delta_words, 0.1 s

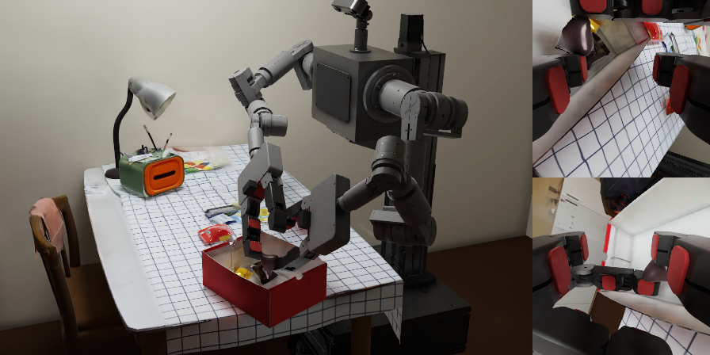R -3 705 1459, 7 46 -89, -49 79 37, 106. L 43 756 1537, -49 64 59, 11 -63 77, 106. Camera 851, 0 34 94, 100 0 0

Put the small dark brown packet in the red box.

R left 7 up 23 away 15 tipaway 1 L left 6 up 40 away 2 tipnear 3 cw 5 tipleft 1
